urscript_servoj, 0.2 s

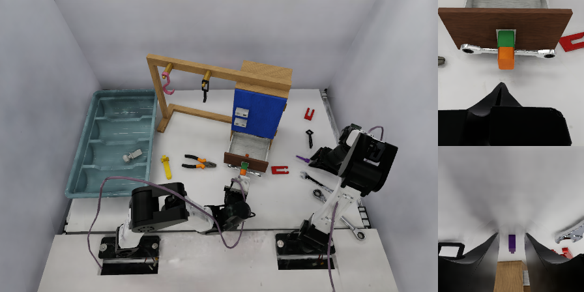R joints -30 112 68 -46 -12 90, 325 -412 14, 10 17 -98, -87 50 0, 32. L joints -81 116 48 45 -63 -21, 211 -84 66, 95 -27 -18, -28 -96 1, 0. Camera -167 10 942, 53 -2 -85, -2 -100 1
servoj([-0.5174, 1.9534, 1.1787, -0.8009, -0.2034, 1.5707]) # right
rq_move(168) # right
servoj([-1.4196, 2.0309, 0.8323, 0.7877, -1.0978, -0.3656]) # left
rq_move(255) # left

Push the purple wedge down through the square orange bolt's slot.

servoj([-0.5107, 1.9584, 1.1779, -0.7882, -0.2076, 1.5698]) # right
